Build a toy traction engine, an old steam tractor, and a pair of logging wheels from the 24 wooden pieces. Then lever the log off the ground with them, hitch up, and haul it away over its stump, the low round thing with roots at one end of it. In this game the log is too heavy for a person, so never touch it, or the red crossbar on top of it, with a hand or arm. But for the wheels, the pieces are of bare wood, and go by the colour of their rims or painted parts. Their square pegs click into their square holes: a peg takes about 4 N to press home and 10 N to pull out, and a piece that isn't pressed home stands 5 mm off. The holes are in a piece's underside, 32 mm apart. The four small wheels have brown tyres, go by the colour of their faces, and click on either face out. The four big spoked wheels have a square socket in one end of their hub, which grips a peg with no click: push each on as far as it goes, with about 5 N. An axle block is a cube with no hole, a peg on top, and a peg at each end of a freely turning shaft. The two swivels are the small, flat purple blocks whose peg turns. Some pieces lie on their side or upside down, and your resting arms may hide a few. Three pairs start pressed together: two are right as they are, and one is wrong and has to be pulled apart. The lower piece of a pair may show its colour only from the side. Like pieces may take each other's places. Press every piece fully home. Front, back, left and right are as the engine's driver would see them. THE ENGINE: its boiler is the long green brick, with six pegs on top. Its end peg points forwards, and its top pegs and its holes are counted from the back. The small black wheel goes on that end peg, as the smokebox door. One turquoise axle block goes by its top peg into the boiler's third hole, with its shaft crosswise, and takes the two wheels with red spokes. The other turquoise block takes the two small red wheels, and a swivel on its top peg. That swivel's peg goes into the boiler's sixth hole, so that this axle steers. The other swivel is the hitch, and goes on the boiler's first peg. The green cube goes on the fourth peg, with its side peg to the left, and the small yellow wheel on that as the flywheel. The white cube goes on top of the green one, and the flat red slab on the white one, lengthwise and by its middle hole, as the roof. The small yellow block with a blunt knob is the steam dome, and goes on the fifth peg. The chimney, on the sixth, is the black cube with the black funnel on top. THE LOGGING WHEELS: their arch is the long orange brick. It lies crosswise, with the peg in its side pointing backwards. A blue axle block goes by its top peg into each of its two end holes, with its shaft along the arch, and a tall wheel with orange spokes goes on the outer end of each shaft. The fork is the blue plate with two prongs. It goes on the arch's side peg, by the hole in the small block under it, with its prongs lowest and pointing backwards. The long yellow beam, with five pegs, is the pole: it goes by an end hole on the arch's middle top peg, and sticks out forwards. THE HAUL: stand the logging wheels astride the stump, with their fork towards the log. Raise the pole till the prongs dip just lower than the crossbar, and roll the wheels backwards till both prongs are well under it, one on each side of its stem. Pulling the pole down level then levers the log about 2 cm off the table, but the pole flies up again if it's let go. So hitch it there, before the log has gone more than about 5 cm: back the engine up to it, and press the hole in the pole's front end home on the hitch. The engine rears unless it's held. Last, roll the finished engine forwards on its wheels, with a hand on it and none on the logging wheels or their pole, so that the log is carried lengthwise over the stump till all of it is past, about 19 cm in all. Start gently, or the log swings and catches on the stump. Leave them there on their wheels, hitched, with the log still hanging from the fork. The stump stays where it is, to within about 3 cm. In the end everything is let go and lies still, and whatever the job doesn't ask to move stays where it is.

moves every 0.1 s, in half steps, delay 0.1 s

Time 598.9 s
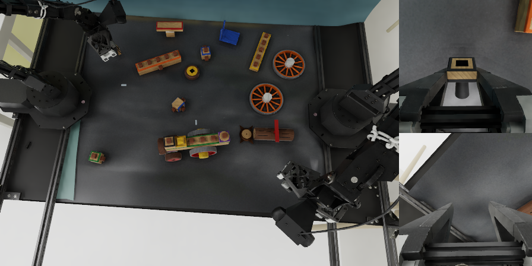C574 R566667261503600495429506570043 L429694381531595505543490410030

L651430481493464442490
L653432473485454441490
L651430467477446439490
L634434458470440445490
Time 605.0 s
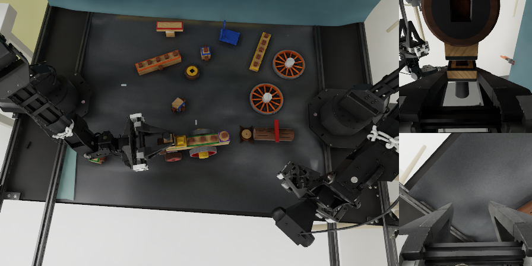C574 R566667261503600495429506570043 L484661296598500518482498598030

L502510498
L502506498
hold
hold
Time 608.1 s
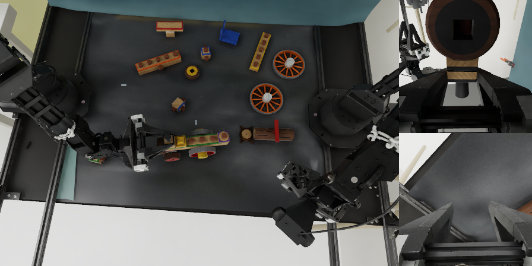C574 R566667261503600495429506570043 L485662296598501518482500598030

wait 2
L500504500
L500510500
L500508500500500500514
L500510500500500502514
L500512500500500502512
L500510500
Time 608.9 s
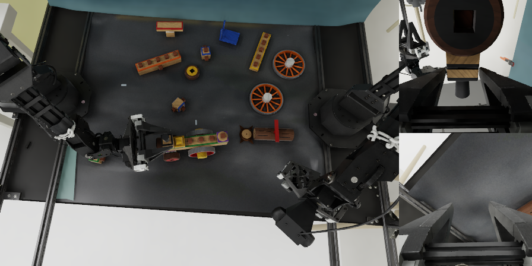C574 R566667261503600495429506570043 L484662296598500518482500598042

L500512500
L500510500
L500508500
L500504500
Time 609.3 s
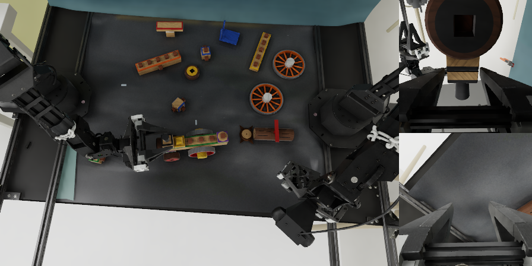C574 R566667261503600495429506570043 L484663296598501518482500598042

hold
L474502495
L448502492
L429498485
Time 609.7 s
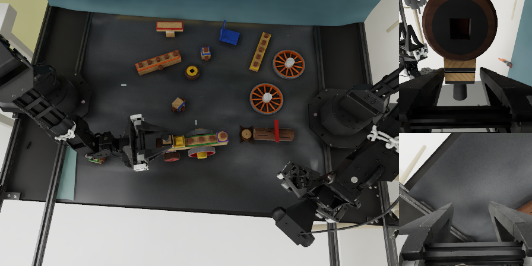C574 R566667261503600495429506570043 L481664296598502519481499598042

L427494487
L454492496
L478494501
L494496506
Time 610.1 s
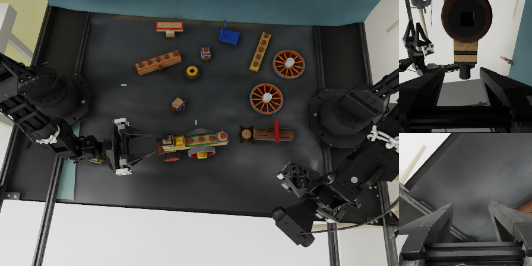C574 R566667261503600495429506570043 L472664293598502518482499598042

L496494504
L496494504
L496494504
L498496500
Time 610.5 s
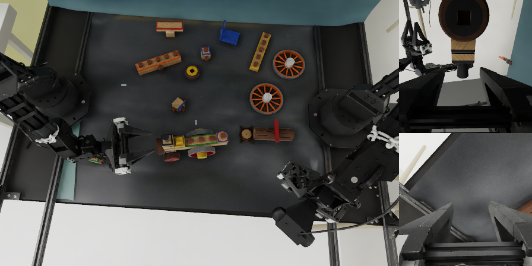C574 R566667261503600495429506570043 L472663294598501518482500598042

hold
hold
hold
L488474493504502500523
L475446487506502498523
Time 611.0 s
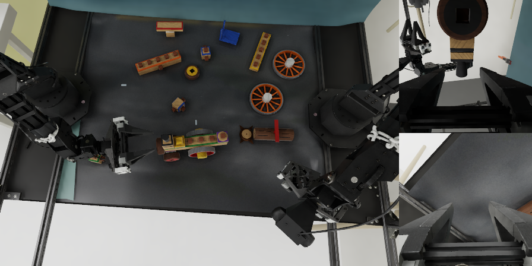C574 R566667261503600495429506570043 L472662294598501519481499598052

L451412478508506498513
L435394477510506502500
L423386481514514509500
L419388488519518515500
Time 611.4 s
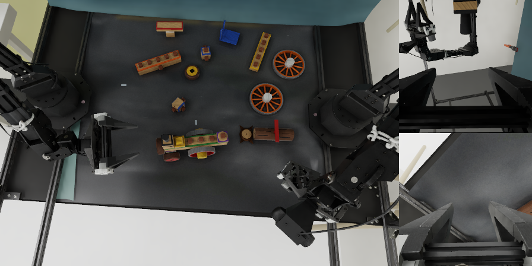C574 R566667261503600495429506570043 L461643290599499514486491599064

L453400472535530516500
L484412455549540516500
L539430436560540507500
L579442424568538497500
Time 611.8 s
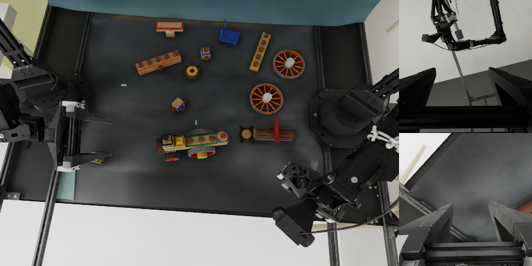C574 R566667261503600495429506570043 L456628282600507493509462592064

L609460435574532489500
L620472443577530487500
L620484459579530484500
L621486469579532482500
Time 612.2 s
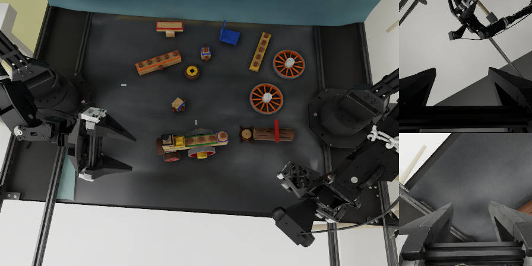C574 R566667261503600495429506570043 L473625272597507478520424562064

L618496487581532482500
L614508503581530486500
L612528537584526494500
L609542561586520500500
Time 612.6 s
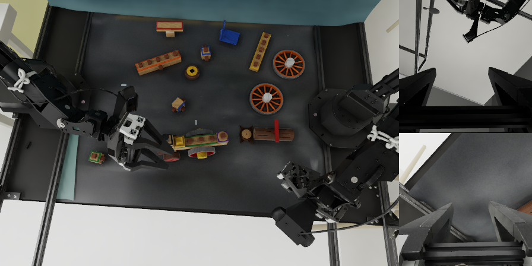C574 R566667261503600495429506570043 L491630272592515464521403515064

L602554588588518504500
L594554600584520508500
L585556616583524510500
L576554627579528511500
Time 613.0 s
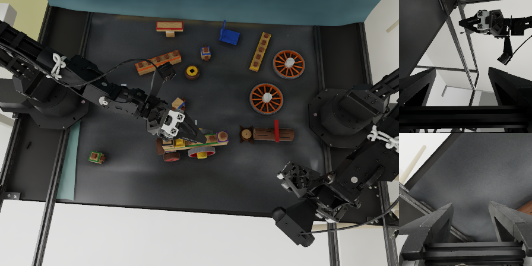C574 R566667261503600495429506570043 L505644289586537466523411460064

L560552633571532513500
L550550638561532515500
L532550643553528520500
L518550645551524522500
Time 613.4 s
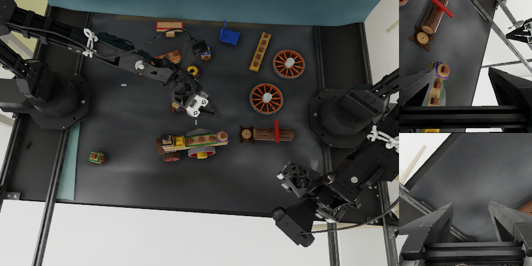C574 R566667261503600495429506570043 L512656314575559469518437424064

L502548646547518526500
L493548648545514528500
L481542651543512528500
L473540653541512530500
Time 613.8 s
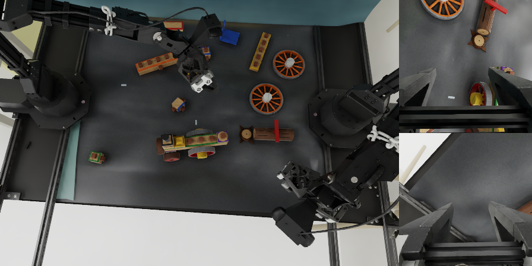C574 R566667261503600495429506570043 L508666339560577480517463409064

L465534652535514532500
L457532650532516535500
L444528649528516535500
L436526645524516535500
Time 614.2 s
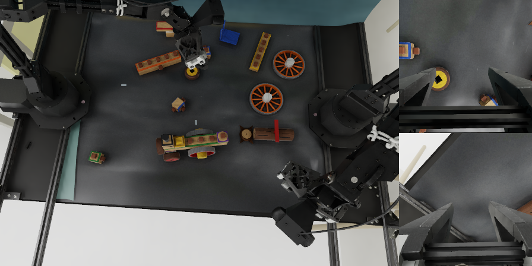C574 R566667261503600495429506570043 L499673365541591492512486402064

L426520641520514535500
L420518638516514537500
L414518632512512538500
L408520628508512538500
